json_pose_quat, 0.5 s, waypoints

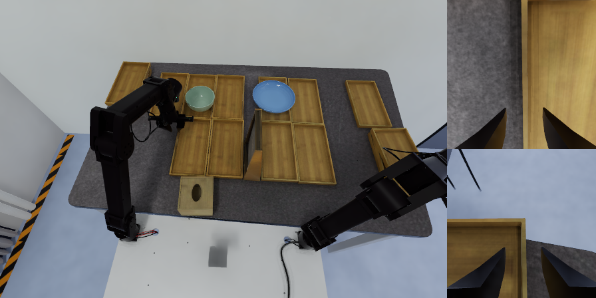R 171 -715 110, 4 -66 -75, -100 -7 1, 31. L 394 196 62, 1 -2 -100, -2 -100 2, 31. Camera -135 -31 834, 50 3 -86, 4 -100 -1
{"right": {"position": [0.171, -0.715, 0.110], "rotation": [0.244, 0.686, -0.636, 0.256], "gripper": 0.031}, "left": {"position": [0.394, 0.196, 0.062], "rotation": [0.009, 1.000, -0.011, 0.007], "gripper": 0.031}}

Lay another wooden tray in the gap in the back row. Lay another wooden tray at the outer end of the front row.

{"right": {"rotation": [0.245, 0.686, -0.636, 0.256], "gripper": 0.032}, "left": {"position": [0.474, 0.352, 0.104], "rotation": [0.005, 0.986, -0.010, 0.167], "gripper": 0.032}}
